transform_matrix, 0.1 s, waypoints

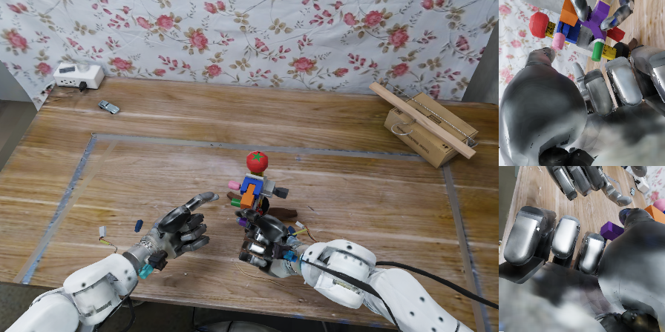R 437 9 177, 71 70 -2, 4 -1 100, 20, tips 32 -144 243, 31 -174 243, 29 -143 144, 51 -138 138, 63 -148 117. L 465 68 199, 40 -86 33, 49 -11 -86, 33, tips -44 148 230, -42 190 229, -14 157 133, 6 159 130, 23 168 117. Camera 36 -36 891, 60 4 -80, 6 -100 0
right matrix: -0.703 0.043 0.710 0.437 0.710 -0.011 0.704 0.009 0.038 0.999 -0.023 0.177; gripper: 0.020; thumb: 0.032 -0.144 0.243; index: 0.031 -0.174 0.243; middle: 0.029 -0.143 0.144; ring: 0.051 -0.138 0.138; little: 0.063 -0.148 0.117
left matrix: -0.776 0.490 0.396 0.465 -0.506 -0.109 -0.856 0.068 -0.376 -0.865 0.333 0.199; gripper: 0.033; thumb: -0.044 0.148 0.230; index: -0.042 0.190 0.229; middle: -0.014 0.157 0.133; ring: 0.006 0.159 0.130; little: 0.023 0.168 0.117

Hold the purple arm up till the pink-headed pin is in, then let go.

right matrix: -0.704 0.044 0.709 0.437 0.709 -0.012 0.705 0.009 0.039 0.999 -0.023 0.177
left matrix: -0.776 0.489 0.399 0.464 -0.507 -0.105 -0.856 0.075 -0.376 -0.866 0.329 0.196; gripper: 0.035
